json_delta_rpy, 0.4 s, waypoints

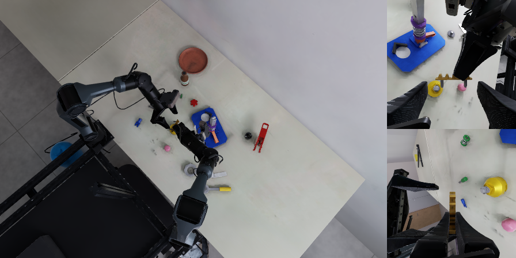R 278 36 158, 1 89 -46, -12 -45 -88, 9. L 285 81 180, 2 -65 -76, -87 -39 31, 77. Camera 105 -255 1337, 18 20 -96, 73 -68 0

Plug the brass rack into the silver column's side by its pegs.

{"right": {"grip": 0.00}, "left": {"position": {"x": -2.1, "y": 9.3, "z": 11.0}, "rotation": {"roll": 0.5, "pitch": 0.0, "yaw": -0.4}}}
